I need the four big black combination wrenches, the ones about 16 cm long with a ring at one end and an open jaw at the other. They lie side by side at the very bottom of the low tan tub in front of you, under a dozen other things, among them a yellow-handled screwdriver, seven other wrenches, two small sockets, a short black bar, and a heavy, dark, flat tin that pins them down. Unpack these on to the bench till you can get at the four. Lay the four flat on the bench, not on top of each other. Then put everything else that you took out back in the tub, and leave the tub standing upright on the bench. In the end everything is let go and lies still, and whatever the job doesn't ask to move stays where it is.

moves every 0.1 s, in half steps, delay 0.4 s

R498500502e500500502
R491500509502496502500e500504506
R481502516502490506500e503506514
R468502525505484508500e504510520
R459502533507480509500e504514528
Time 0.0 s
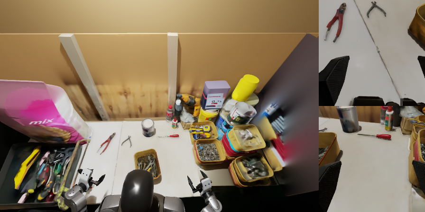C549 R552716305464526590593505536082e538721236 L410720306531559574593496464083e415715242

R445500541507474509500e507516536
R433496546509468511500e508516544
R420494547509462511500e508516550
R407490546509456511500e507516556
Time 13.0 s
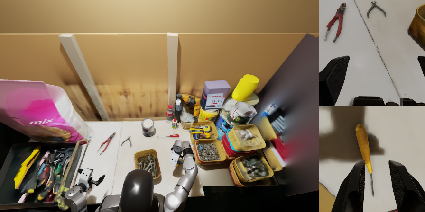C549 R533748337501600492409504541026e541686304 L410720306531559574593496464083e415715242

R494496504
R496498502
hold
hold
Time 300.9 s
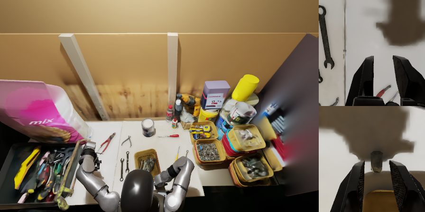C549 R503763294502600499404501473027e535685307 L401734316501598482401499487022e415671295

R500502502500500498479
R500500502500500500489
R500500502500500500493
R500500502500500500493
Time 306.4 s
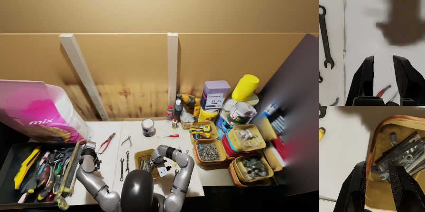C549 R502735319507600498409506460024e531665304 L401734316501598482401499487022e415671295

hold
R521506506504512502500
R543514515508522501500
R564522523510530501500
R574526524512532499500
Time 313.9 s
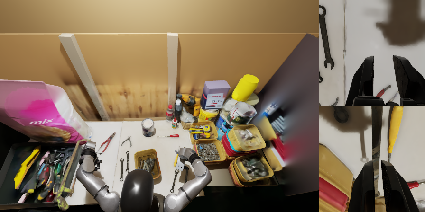C549 R543742335511598519407503537007e552672292 L401734316501598482401499487022e415671295

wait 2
R484490497
R467480493
R441480489
R428488484500498502493
R426492484
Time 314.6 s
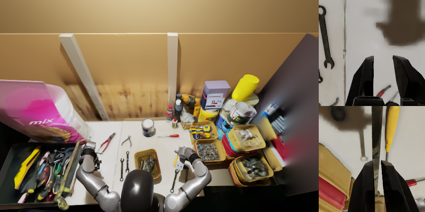C549 R543741336510598519407502537007e551671292 L401734316501598482401499487022e415671295

R422494484
R421496486
R421498486
R423498486
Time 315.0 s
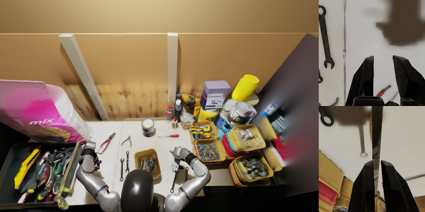C549 R533738334510597520407502536007e550669293 L401734316501598482401499487022e415671295

R421498486
R423498488
R425498488500502502493
R423496490
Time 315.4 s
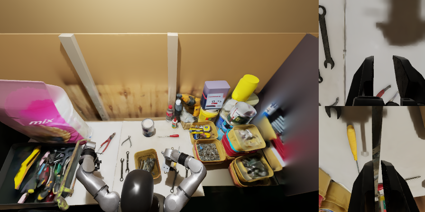C549 R519738332510598520406502535007e545669298 L401734316501598482401499487022e415671295

R425496490
R423496490502502500493
R425496494
R446496498
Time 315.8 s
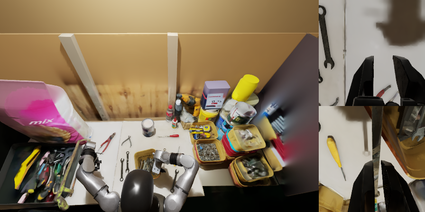C549 R503738329509598519406502534007e535670304 L401734316501598482401499487022e415671295

R462502501
R468512503502502502493
R476538502
R490562505
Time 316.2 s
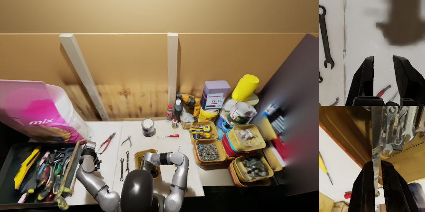C549 R489738326510598519406503533007e525671308 L401734316501598482401499487022e415671295

R503562508
R505550512
R505530510
R503518508
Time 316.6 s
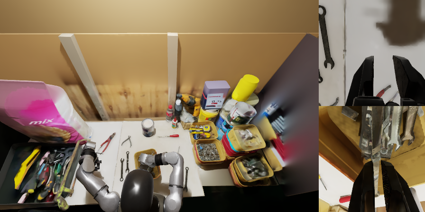C549 R485742325509598518406503534007e520674310 L401734316501598482401499487022e415671295

R502508506504500500514
R502504506502498500512
R502502504502498500509
R502504502
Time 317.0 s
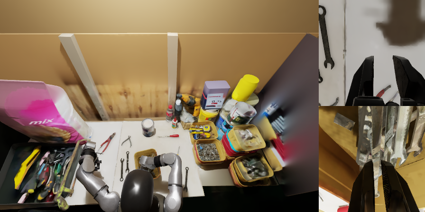C549 R485750326509598519406502535007e518680310 L401734316501598482401499487022e415671295

R504502504
R502502502
R502478500
R502454500
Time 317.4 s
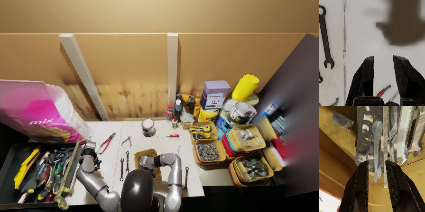C549 R485751326509598519406502534018e518680310 L401734316501598482401499487022e415671295

R516448501496500502500
R530458500492500503500
R524478496492498503500
R506490496
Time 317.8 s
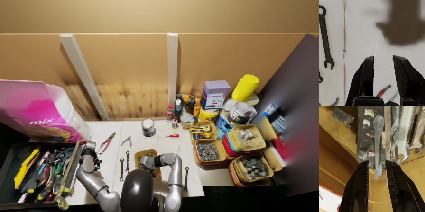C549 R486749328510597521406502535018e519679310 L401734316501598482401499487022e415671295

R494496495
R494496496
R496496496
R496496498
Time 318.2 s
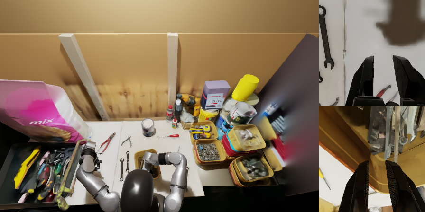C549 R490743328509598519406502535018e524674309 L401734316501598482401499487022e415671295

R496496498
hold
hold
hold
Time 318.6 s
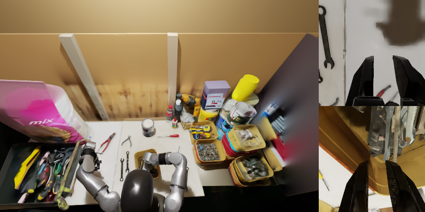C549 R490743328509598518406502535018e524674309 L401734316501598482401499487022e415671295

hold
R523496506498500500500
R545494512496502500500
R566494517492500501511
R574500516490498501511
R574502518492498501507
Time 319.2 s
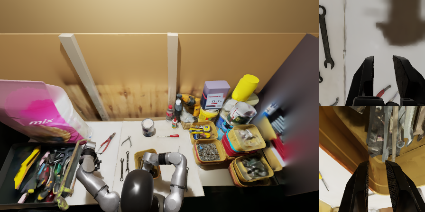C549 R490742328508598518406501535018e526673308 L401734316501598482401499487022e415671295

R576506516490498501500
R578506518490498501500
R578506518490500501500
R580508518490500501500
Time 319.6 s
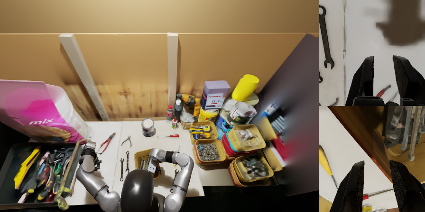C549 R501740331507599514407501536028e533672306 L401734316501598482401499487022e415671295

R582510517490500501500
R582510517490500501500
R576514516492500501500
R569518514492500501500
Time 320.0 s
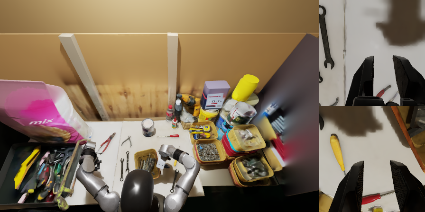C549 R513741334505600509407501537029e540673303 L401734316501598482401499487022e415671295

R559518511494502500500
R551514510
R535510505496502498500
R526514502
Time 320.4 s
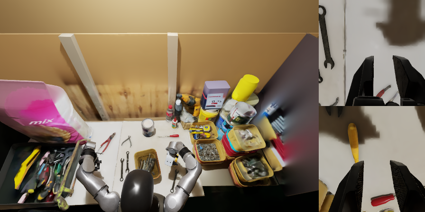C549 R527743338503600503407501536029e543675302 L401734316501598482401499487022e415671295

R522520500
R522520500496502498500
R520518500
R520514500
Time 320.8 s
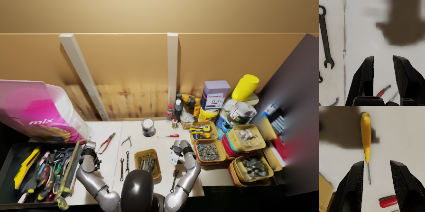C549 R532744339502600501407501536029e542679303 L401734316501598482401499487022e415671295

R520514498
R518514499
R518516499496502498500
R516512499
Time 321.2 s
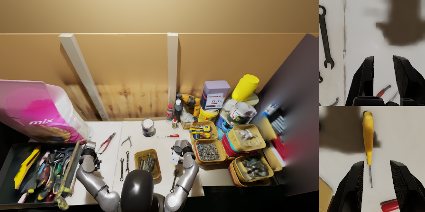C549 R534747340501600500407501537029e540681304 L401734316501598482401499487022e415671295

R516506499
R516502497
R512504495
R512506495
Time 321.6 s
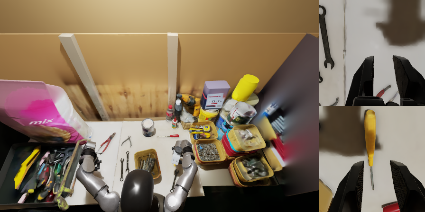C549 R535749340500600499407500536029e539683305 L401734316501598482401499487022e415671295

R512506495
R510504497
R508502499
R504500500
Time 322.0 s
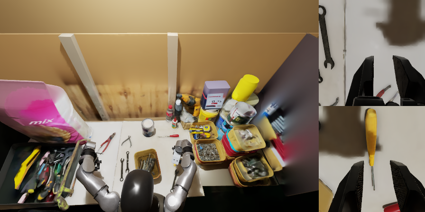C549 R535749340500600499407501537029e539684305 L401734316501598482401499487022e415671295

hold
hold
hold
hold
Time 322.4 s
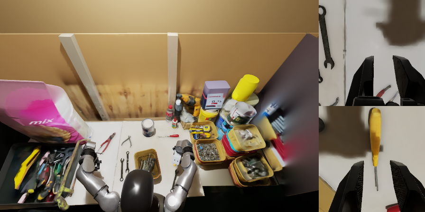C549 R537749340501600499407502538029e539684305 L401734316501598482401499487022e415671295

R500524500
R500548498
R504560502
R506556504
R508540505
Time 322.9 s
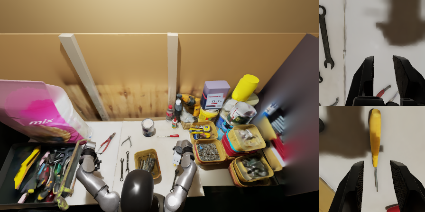C549 R536750340501600498407502537029e538685305 L401734316501598482401499487022e415671295

R510528505
R510518503
R510514501
R510506501500500496478
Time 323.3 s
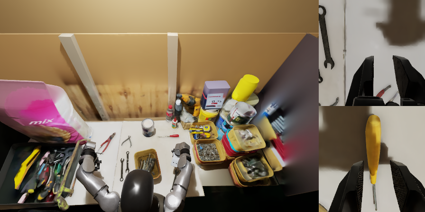C549 R535760339500600498407501537029e535691306 L401734316501598482401499487022e415671295

R508502501500500496478
R506500500500500498488
R506502500500500498492
R504502500500500498492
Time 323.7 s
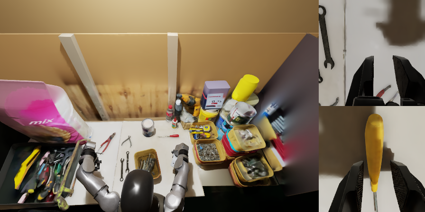C549 R536764339501600499407501537024e531696307 L401734316501598482401499487022e415671295

R506502500500500498492
R504472500
R504442500
R486412495e569410482
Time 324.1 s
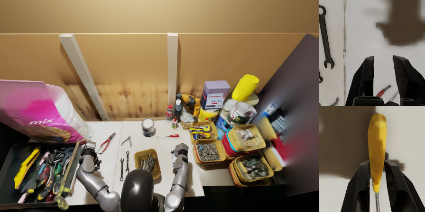C549 R536764339501600499407501537015e531696307 L401734316501598482401499487022e415671295

R457402491500496506490e564406475
R416416477499490508490
R395428472497490508490
R424456478498494506490
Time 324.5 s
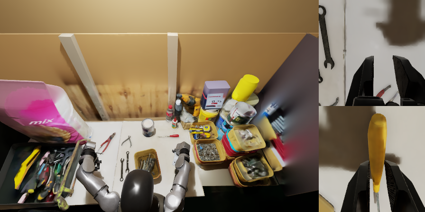C549 R540757340505600498408505538015e534691306 L401734316501598482401499487022e415671295

R453480488498496506490
R480492498
R484492503502500506490
R484492503502500506490
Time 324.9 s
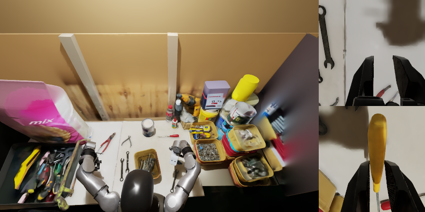C549 R531743337505600499407505535015e542678302 L401734316501598482401499487022e415671295

R484490505502500506490
R488492503
R494496502
R496498500
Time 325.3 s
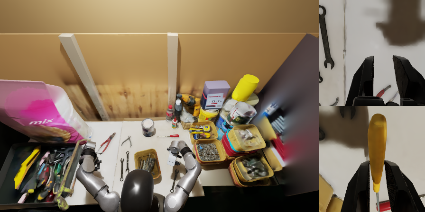C549 R528742335505600498406505535015e542676302 L401734316501598482401499487022e415671295

hold
hold
hold
hold
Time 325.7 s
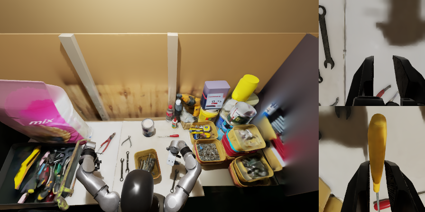C549 R527741336503600499406503535015e542676302 L401734316501598482401499487022e415671295

R486490495500498500490
R469482490
R444482480500496500490
R432490473498496500490
R430494474498496500490
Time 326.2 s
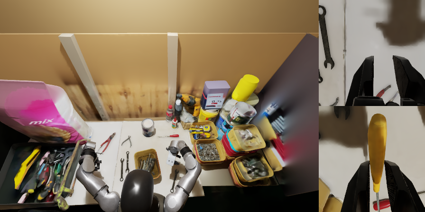C549 R526741336503600499406503535015e542675302 L401734316501598482401499487022e415671295

R427498472498496502490
R425498472500496502490
R425500472500496500490
R424500474500496500490
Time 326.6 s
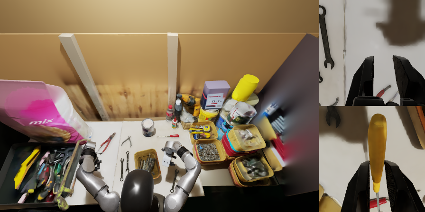C549 R517738333503600499405503532015e541673302 L401734316501598482401499487022e415671295

R424502474500496500490
R426502476500496502490
R426504474
R426506474500496502490
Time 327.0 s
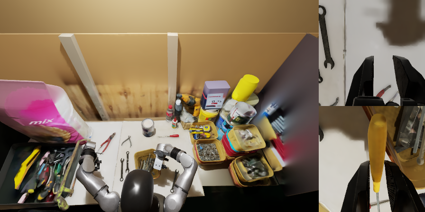C549 R504738328502600499404503529015e536671305 L401734316501598482401499487022e415671295

R430506478
R436514481500498502490
R439522485500498502490
R457538493
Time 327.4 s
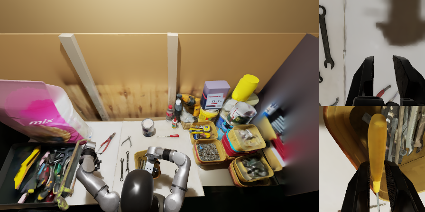C549 R490738324502600499403502526015e527672308 L401734316501598482401499487022e415671295

R478552498
R494554504
R500550506
R503534508
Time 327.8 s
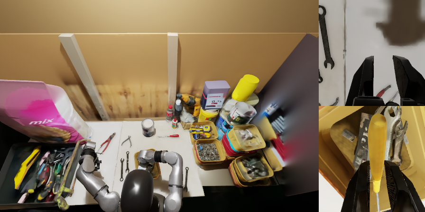C549 R479741319502600498403503522015e518674310 L401734316501598482401499487022e415671295

R502520506
R502510504504498500514
R502508502502498500512
R502506500502498498509
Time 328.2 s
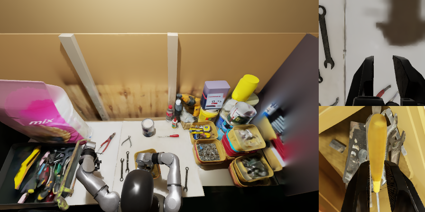C549 R477750318501600497403502523015e515679310 L401734316501598482401499487022e415671295

R502506498
R502506498
R502504500
R502480498
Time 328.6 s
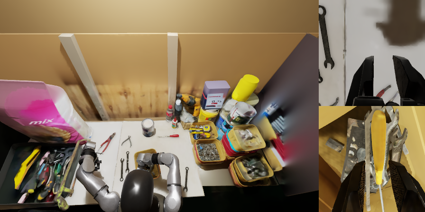C549 R477751319501600499403501524026e515680310 L401734316501598482401499487022e415671295

R504458498
R511426493
R519408486
R532406477
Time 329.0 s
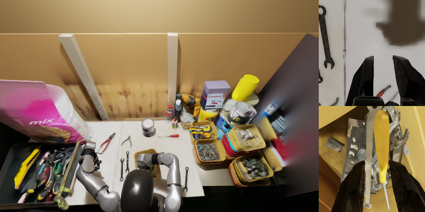C549 R477751319502600499403502523026e516679310 L401734316501598482401499487022e415671295

R542414471
R540432471494498502518e556466477
R532446473494498502518e546476478
R515468483496496502511
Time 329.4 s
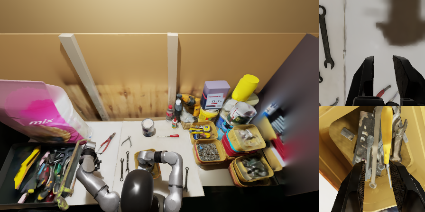C549 R482736320502600501403502524026e521671308 L401734316501598482401499487022e415671295

R503484490
R498496494
R498496498
R496496498
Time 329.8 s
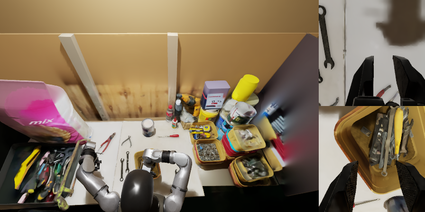C549 R488727316502600499403502524043e529665305 L401734316501598482401499487022e415671295

R496496500
R498496500
hold
hold
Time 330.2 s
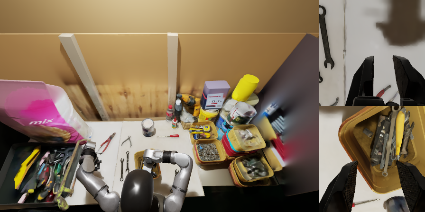C549 R489726316502600499403502522044e530665305 L401734316501598482401499487022e415671295

hold
hold
hold
hold
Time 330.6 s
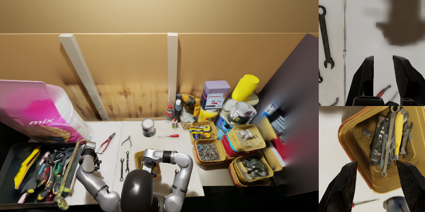C549 R488726315501600499403502522044e530665305 L401734316501598482401499487022e415671295

hold
hold
hold
hold
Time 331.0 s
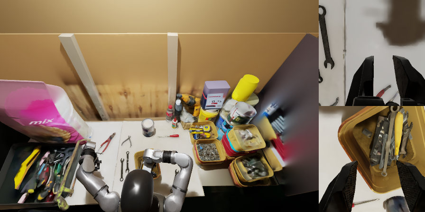C549 R488726315501600499403502523044e530665305 L401734316501598482401499487022e415671295

hold
hold
hold
hold
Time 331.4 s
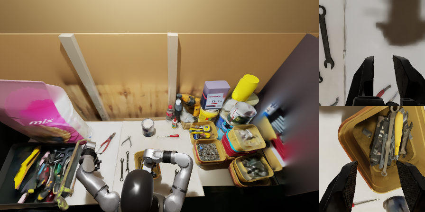C549 R488726315501600499403502523044e530665305 L401734316501598482401499487022e415671295

done
